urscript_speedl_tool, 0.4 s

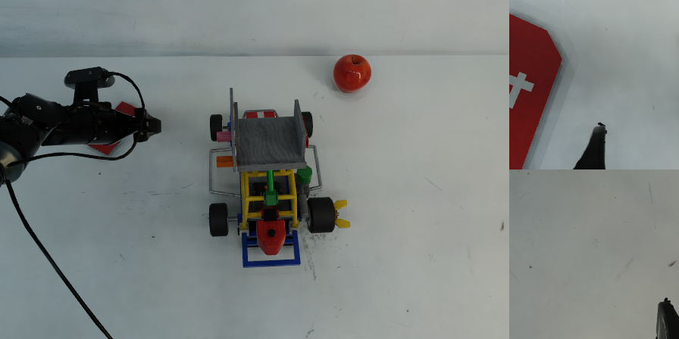R 324 463 152, -1 81 58, 77 -37 53, 14. L -210 593 462, 41 73 54, 91 -36 -21, 74. Camera 684, 0 85 53, 100 0 0

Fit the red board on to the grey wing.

speedl(in_tool([-0.031, 0.014, -0.005, -0.11, 0.18, 0.67]), a=5) # right
rq_move(223) # right
speedl(in_tool([0.030, -0.080, 0.029, 0.08, 0.08, 0.49]), a=5) # left
rq_move(64) # left
